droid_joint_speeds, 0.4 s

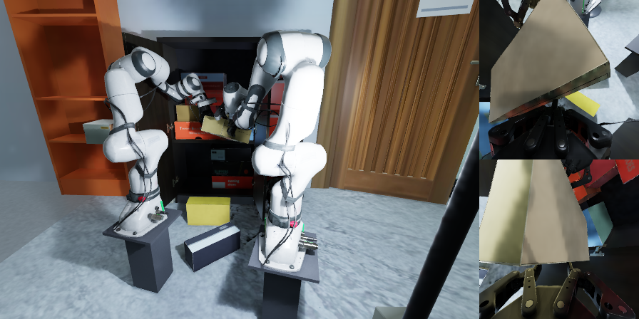R joints 26 -14 8 -142 -57 163 9, 483 31 649, 69 15 -70, 71 -31 63, 57. L joints 67 18 -73 -107 -10 107 132, 550 201 640, -15 -45 -88, -73 65 -21, 0. Camera -730 -333 921, 91 26 -33, 27 -96 1

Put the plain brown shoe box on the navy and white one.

[-0.11, 0.10, 0.24, -0.05, -0.63, -0.20, 0.76, 0.37, -0.07, 0.04, 0.07, -0.25, 0.06, 0.24, 0.04, 1.00]
